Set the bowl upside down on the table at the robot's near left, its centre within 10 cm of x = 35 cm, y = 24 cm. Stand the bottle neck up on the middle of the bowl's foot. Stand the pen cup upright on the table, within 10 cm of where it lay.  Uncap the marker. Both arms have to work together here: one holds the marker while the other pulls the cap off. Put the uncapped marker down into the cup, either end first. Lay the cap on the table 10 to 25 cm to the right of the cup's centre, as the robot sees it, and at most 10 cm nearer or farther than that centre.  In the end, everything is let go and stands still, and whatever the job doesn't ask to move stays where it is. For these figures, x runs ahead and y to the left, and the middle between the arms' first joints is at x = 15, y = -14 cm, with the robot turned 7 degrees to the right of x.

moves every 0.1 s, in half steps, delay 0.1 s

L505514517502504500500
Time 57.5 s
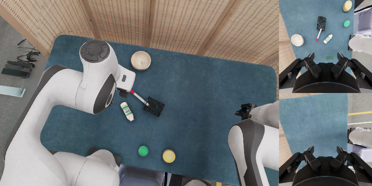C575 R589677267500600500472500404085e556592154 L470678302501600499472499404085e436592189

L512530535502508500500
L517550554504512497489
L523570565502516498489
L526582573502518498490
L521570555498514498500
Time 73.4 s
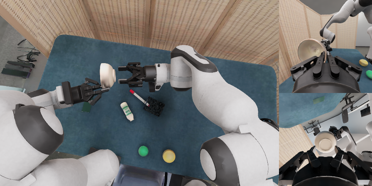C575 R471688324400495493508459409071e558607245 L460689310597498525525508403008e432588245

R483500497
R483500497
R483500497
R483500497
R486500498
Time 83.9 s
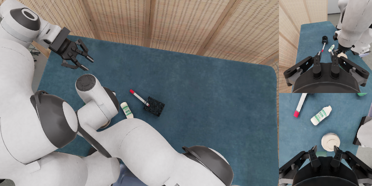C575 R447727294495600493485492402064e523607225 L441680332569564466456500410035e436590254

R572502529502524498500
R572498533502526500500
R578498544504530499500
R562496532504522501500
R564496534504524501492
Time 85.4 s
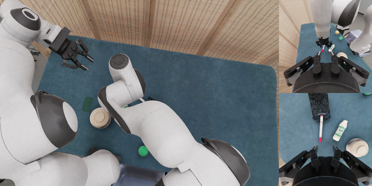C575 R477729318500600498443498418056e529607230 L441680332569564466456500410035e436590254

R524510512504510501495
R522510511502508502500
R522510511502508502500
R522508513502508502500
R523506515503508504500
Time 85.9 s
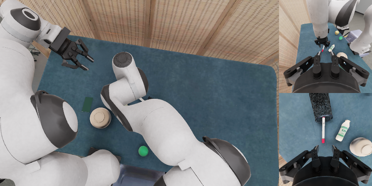C575 R481729321501600498437500422050e529607231 L441680332569564466456500410035e436590254

R516506512503504504500
R511506508
R507506505
R505506503
R505506503
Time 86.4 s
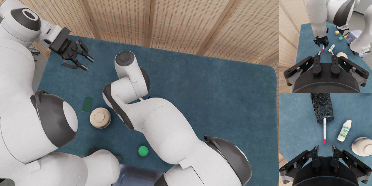C575 R483729322502600498436500423050e529607231 L441680332569564466456500410035e436590254

R504506499
R504506497
R501502494
R499500494
R499498494
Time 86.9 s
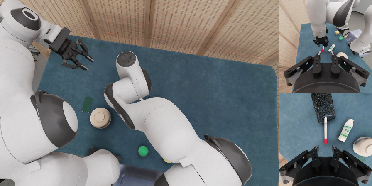C575 R484730323501600500435500424050e530607232 L441680332569564466456500410035e436590254

R499496496
R499494496
R500494498
R500494498
R500512498
R500530498
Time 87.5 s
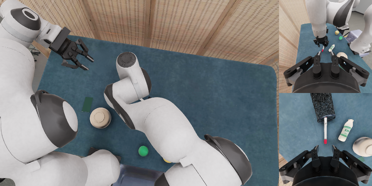C575 R484731322500600500436500424050e530607232 L441680332569564466456500410035e436590254

R500560500
R498586500
R497580505
R495574507
R491564510
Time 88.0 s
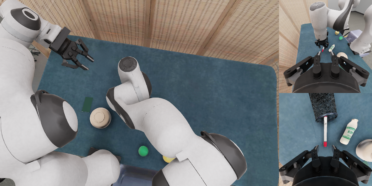C575 R485739321501600500436500423050e529610234 L441680333569564466456500410035e436590254

R489550510
R488542512
R488536512
R488532514
R488528514
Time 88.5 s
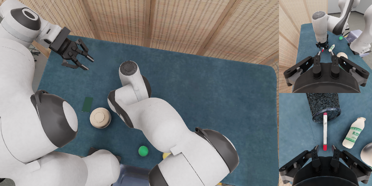C575 R485746321501600500436500423050e527613236 L441680333569564466456500410035e436590254

R488526514
R488522514
R486520514
R486518514
R486516514
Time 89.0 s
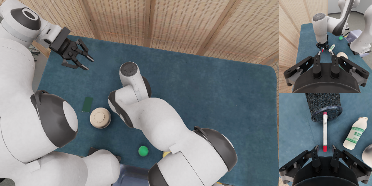C575 R485748321501600500436500423050e526614237 L441680333569564466456500410035e436590254

R486516516
R486516516
R488514514500502500460
R494512511500500500460
R497506507500500500460
R500500502500500500469
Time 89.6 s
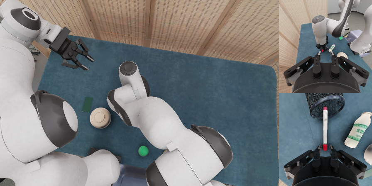C575 R484750322500600500436500424031e525616238 L441680333569564466456500410035e436590254

R502496500500500500484
R504496497500500498484
R504498497500500498484
R504498497
R504498497
R504498497
R503498495
R487488508
R473480521
R455466536
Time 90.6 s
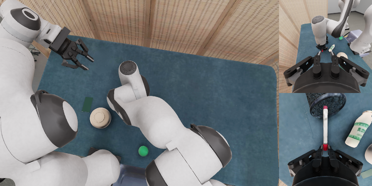C575 R483750323500600500436500424016e525617239 L441680333569564466456500410035e436590254

R441458548
R449442545
R461428537
R478422526502504498490
R507418515496514501490
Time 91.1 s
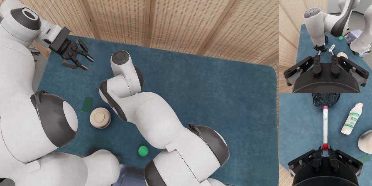C575 R474739329498600499437498423016e525618239 L441680332569564466456500410035e436590254

R533412505490522504490
R544418497489524506490
R559422490484532511490 L512512496
R570428482478538516490 L525526494498500498500
R560446480482532513490 L527528492
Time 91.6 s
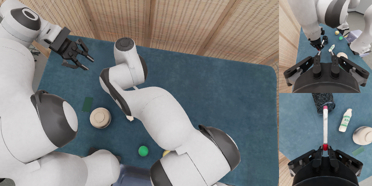C575 R479726332495600494429492431016e529614238 L441680332569564466456500410035e437590254

R561456476482532513490 L542546487
R556460471482532513490 L554562485500498498500
R553462467482532513490 L562570484499498496500
R558462468482532513490 L569576478
R560462470480534513490 L571578478499498496500
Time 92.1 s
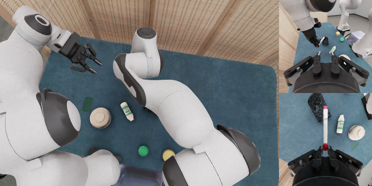C575 R490720332485598484419479446016e536609239 L449688331571561464455500411035e438591256

R560464470480534513490 L569578478
R562470470480534513490 L571578478500498498500
R562474470480534513490 L569576476500498498500
R560478470482534513490 L569576476499498496500
R560482470480536513490 L569576476
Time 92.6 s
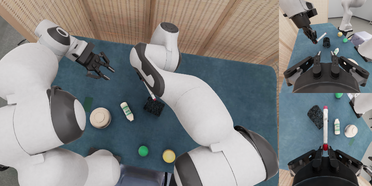C575 R501716331473594477413466464016e543606239 L462700328573557463456500410035e440592259

R560484470480536513490 L569578476500498498500
R558484470480534513490 L569578476500500498500
R558486470480534513490 L569578476500500498500
R558486470480534513490 L569578476500500498500
R556486471480534511490 L569578476500500498500
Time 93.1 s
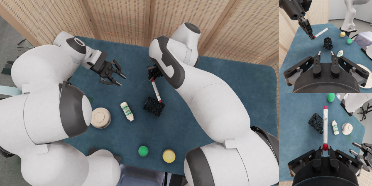C575 R511715329462589474411457483016e548605240 L474711325575554463456500410035e442594263

R558486470480536511490 L569578476499500496500
R558486470478536514490 L569578476
R554486471480536513490 L565574477500498498500
R564486471476538516490 L559568478500500498500
R572486470474542516490 L553562479
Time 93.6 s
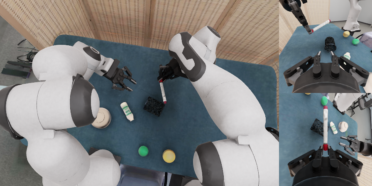C575 R523715328449581472415448508016e555604241 L488725321578550462456500410035e445599271

R580484469471546519490 L534544484
R584486470471548519490 L519528491
R584486470469548519490 L507514495
R581488473469548519490 L502506500
R579490473469548519490 L502504500
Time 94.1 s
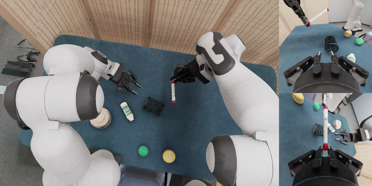C575 R539714326433570476427443537016e563604242 L493731319578549461455499411035e446602275

R577492475469548519490 L502504500
R577494477469548519490 L504502497
R577496477469548521490 L503500495
R578498479467548522490 L501498494
R580500479467548522490 L497496494
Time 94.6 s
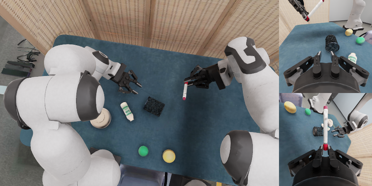C575 R555712323419558487449443565016e571604242 L494732320577550461455500411035e446602275

R580502481467546522490 L495496495
R578502481467546522490 L495494497
R578500483467546522490 L498494498
R572500484467544522490 L500494498
R552500485474534516490 L502494500
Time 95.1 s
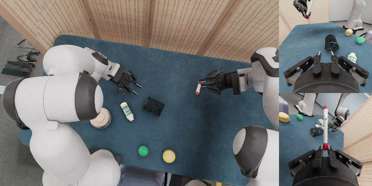C575 R572711322411546503477451584016e579605242 L493732319578550462456500410035e446602275

R542500485476528516490 L502496500
R530500487480524513490
R526498488480522513490
R524500488482520513490
R520500489484518511490
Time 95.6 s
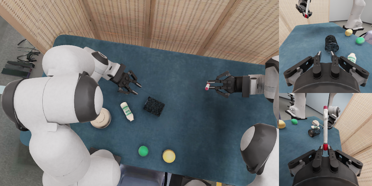C575 R581711321409540513494459591016e583606242 L493732319578550462456501410035e446601274

R518502489486516510490
R516502489486516510490
R514502488487514510490
R514502488487514510490
R510502488487512508490
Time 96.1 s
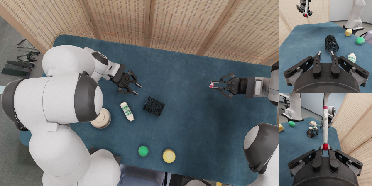C575 R586710320409538518503463593016e585607242 L493732319578550462456500410035e446601274

R506502489489510508490
R500502490491506508490
R496502488493506507490
R496504488493504505490
R496504490493504505490
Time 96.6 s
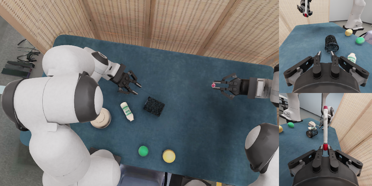C575 R587710320409537520506465593016e586607241 L493732319578550462456500410035e446601274

R496502490493504505490
R497500494496504503490
hold
hold
hold
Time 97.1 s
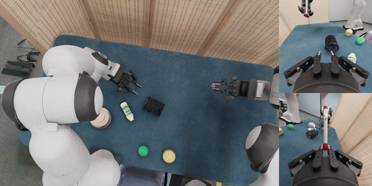C575 R587711319409536520508468594016e586607241 L493732319578550462456500410035e446601274

hold
hold
hold
hold
hold
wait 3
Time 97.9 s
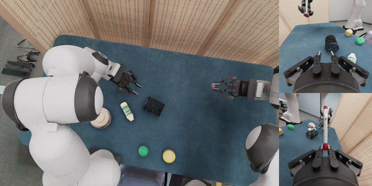C575 R586711319409535520508467594016e586607241 L494732319578550462456500410035e446601274

hold
hold
R500504498
R499504496
R499502496
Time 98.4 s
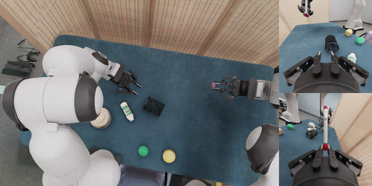C575 R587711319409536521509467594016e586606241 L493732319577550462456500410035e446601275

hold
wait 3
L515510493
L532520487
L555534477
L572546468
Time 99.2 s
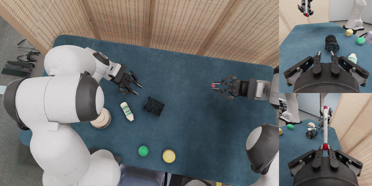C575 R586711319409536521509467594016e586606241 L495733319578550462456500410035e447602275

L565542467
L557536466
L548530470
L537522478
L531518481
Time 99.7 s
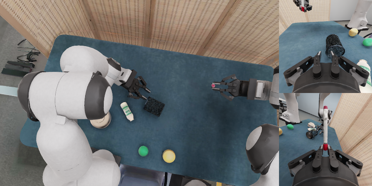C575 R586711319409536521509467594016e586606241 L507740314577551461456498410035e451605279

L524514484
L520510485
L516508487
L512506488
L509502490
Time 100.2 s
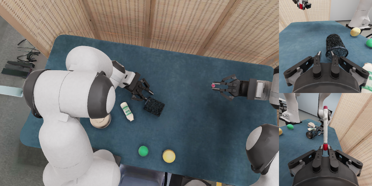C575 R586711319409536521509467594016e586606241 L511743312577551461456497410035e453606280

L507500491
L505500493
L505498493
L505498493504500497465
L505498493504500497465
L501498494502500498467
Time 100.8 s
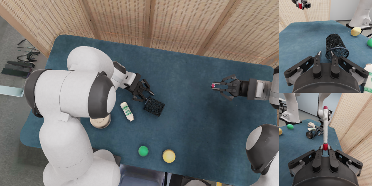C575 R586711319409536521509467594016e586606241 L512744311577551461456499410026e453606280

L498496498502500498482
L496498499502500500491
L496498499500500500491
L496498501500498500491
L496498501
